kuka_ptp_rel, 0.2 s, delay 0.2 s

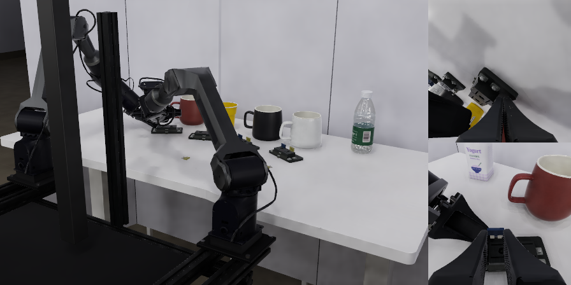R joints 60 143 -109 78 -27 -69, 396 228 56, 76 51 -40, 56 -83 0, 16. L joints 16 118 -67 -63 56 -102, 412 263 22, 30 -67 -68, 43 73 -53, 0. Camera -826 -796 500, 79 53 -32, 56 -83 0

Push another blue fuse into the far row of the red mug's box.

R: PTP_REL {A1 -0.19, A2 0.08, A3 0.04, A4 -0.41, A5 0.09, A6 0.35}
R: GRIP(0.0)
L: PTP_REL {A1 0.00, A2 0.00, A3 0.00, A4 0.00, A5 -0.01, A6 -0.20}
